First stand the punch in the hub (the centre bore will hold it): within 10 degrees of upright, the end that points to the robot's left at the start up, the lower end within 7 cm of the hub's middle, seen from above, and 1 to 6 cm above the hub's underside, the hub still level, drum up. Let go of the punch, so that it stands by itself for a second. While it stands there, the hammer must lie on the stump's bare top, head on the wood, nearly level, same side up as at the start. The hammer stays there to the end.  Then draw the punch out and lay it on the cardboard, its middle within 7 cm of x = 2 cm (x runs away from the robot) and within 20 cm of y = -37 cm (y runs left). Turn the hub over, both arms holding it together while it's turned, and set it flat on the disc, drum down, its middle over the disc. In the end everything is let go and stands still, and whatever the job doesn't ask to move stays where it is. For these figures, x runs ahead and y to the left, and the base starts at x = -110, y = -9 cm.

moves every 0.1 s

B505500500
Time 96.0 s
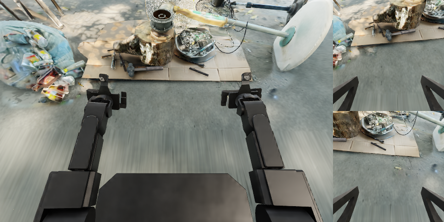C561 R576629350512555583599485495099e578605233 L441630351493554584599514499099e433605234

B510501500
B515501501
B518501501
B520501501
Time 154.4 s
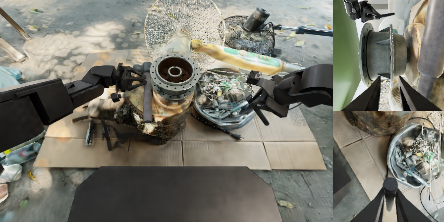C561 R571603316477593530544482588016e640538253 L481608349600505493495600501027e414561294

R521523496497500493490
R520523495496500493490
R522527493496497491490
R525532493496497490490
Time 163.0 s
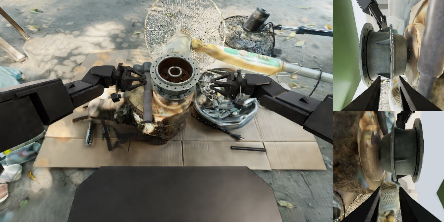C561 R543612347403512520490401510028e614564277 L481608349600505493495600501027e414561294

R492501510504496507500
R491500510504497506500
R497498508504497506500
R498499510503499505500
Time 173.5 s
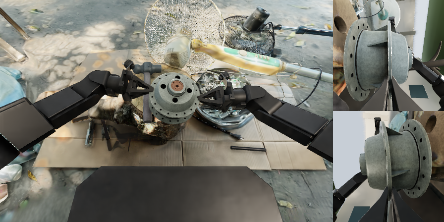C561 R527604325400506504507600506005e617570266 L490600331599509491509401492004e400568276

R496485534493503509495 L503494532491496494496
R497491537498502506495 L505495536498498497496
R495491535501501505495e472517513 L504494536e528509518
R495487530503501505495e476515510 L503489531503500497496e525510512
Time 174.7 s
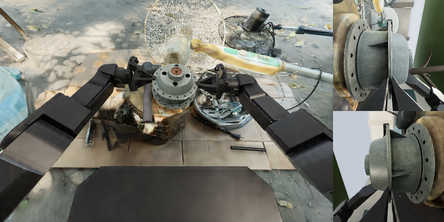C561 R529608344400502506501600499005e598584269 L491607349600505494505400500005e419580281

R494499506e483510500 L502497508e512504504
R494500504500501504495 L502498506
R495501501 L502500503
R495501501 L502500502
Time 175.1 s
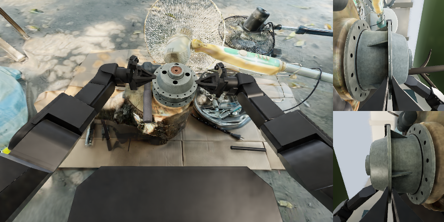C561 R529608345400499507500600500004e595587269 L491607351600504494504400499004e422581282

R495500501 L501499503
R495501501 L501499503
R495501501 L501499503
R495501501 L501499503
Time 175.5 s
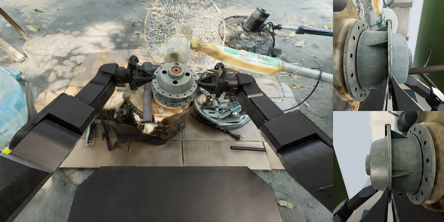C561 R529608345400499507499600500004e595587269 L491607351600503494503400499004e422581282

R495501501 L501499503
R495501500 L501499502
R495501500 L501499502
R495501500 L501499502
R495501500 L501498502
R495501500 L501499502
R495501500 L501499502
R495501500 L501499502
R495500500 L501498502
R495501500500499500520 L501499502501501501520
R495500500500499500519 L501499502501501501520
R496501501500500500516 L500499502500501501516
R502503500 L496503501
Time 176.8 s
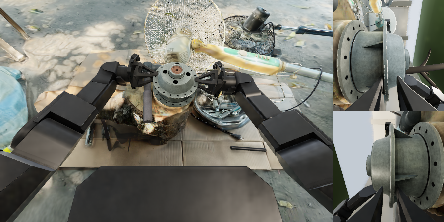C561 R527607346400498506498600502021e594587269 L492605351600503493503400498023e423581282

R502504500 L496504501
R502504500 L496503500
R502504500 L497503500
R506504500 L493502500
R510504500 L489502500
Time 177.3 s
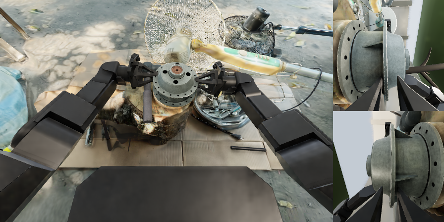C561 R527607346400498506498600502022e594587269 L492605351600503493503400498023e423580283

R522501497 L477498498
R533498496 L467494497
R531500497 L468494499
R530498496e514501486 L473493496
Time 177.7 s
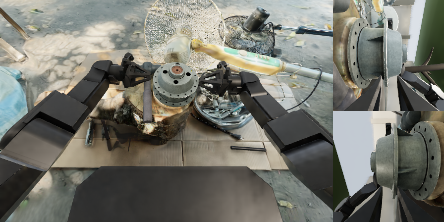C561 R532606345400498505498600501023e597586268 L485604351600506492506400498023e418579281

R527494493e512502485 L478490494e486505484
R526494493 L479490492e487506483
R525497493 L477493494
R524497496 L479494494
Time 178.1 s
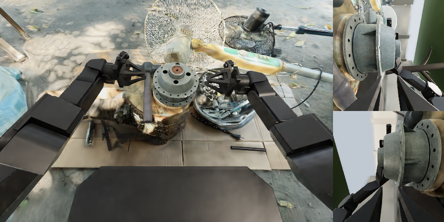C561 R537603343400497505498600502023e599586265 L481601349600505492505400498023e415580278

R520499496 L482495495
R518500496 L485495496
R518500495 L485496496
R519499495 L483497495
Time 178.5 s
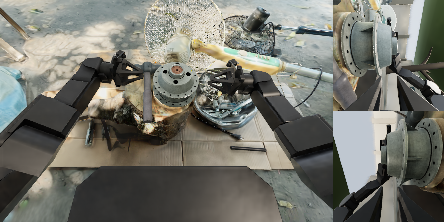C561 R539601342400497505497600502023e601586263 L479599348600505491505400498023e413580277

R520499495 L482496495
R518500496 L484497496
R515502497e505501493 L488498497
R513503498e503502494 L490499498
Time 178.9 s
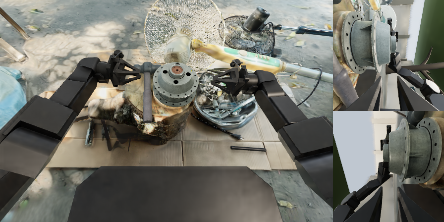C561 R542600341400497506498600502023e603586262 L477598347600505492505400498023e411580276

R511503499 L490500498
R508504498 L490500498
R508504498 L490500498
R507503498 L491501498
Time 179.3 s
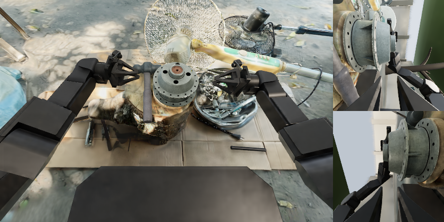C561 R543601341400497506498600501023e603586261 L476598347600505493504400498023e411580275

R505502499 L495500499
R505501500
R504501500
R503501500
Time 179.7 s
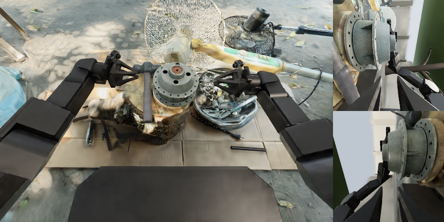C561 R544601340400498506498600501023e603586261 L475598347600504493504400498023e410580274

hold
hold
hold
hold
